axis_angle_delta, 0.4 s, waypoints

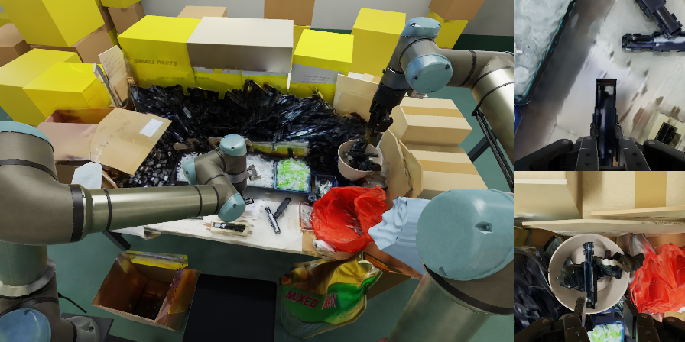R 658 -373 333, 0 0 -100, -100 0 0, 44. L 499 69 60, -2 0 -100, -90 -43 2, 18. Camera 0 -55 864, 64 7 -77, 10 -99 0

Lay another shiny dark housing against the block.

right position: 0.0 0.0 0.0; gripper: 4.3
left position: -5.8 15.8 -0.8; rotation: 0.00 -0.04 -1.00 20.1; gripper: 0.0
